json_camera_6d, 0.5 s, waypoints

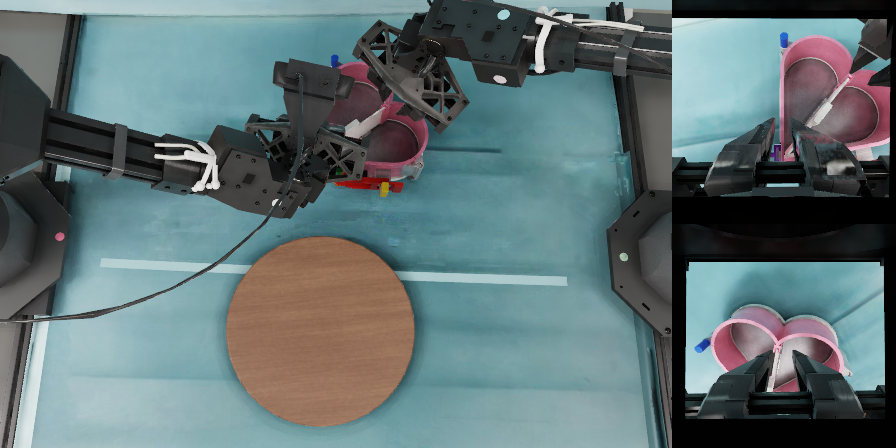R 82 -169 816, -12 15 98, 73 68 -1, 23. L -28 -130 805, 12 -47 87, 98 21 -2, 16. Camera 815, 4 -27 -96
{"right": {"position": [0.082, -0.169, 0.816], "rotation": [0.668, -0.718, 0.195, 0.734, 0.679, -0.013], "gripper": 0.023}, "left": {"position": [-0.028, -0.130, 0.805], "rotation": [0.178, -0.857, -0.484, 0.977, 0.213, -0.017], "gripper": 0.016}}

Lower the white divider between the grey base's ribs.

{"right": {"position": [0.072, -0.171, 0.824], "rotation": [0.796, -0.574, 0.193, 0.604, 0.774, -0.189], "gripper": 0.022}, "left": {"position": [-0.028, -0.130, 0.806], "rotation": [0.181, -0.855, -0.486, 0.976, 0.217, -0.017], "gripper": 0.015}}
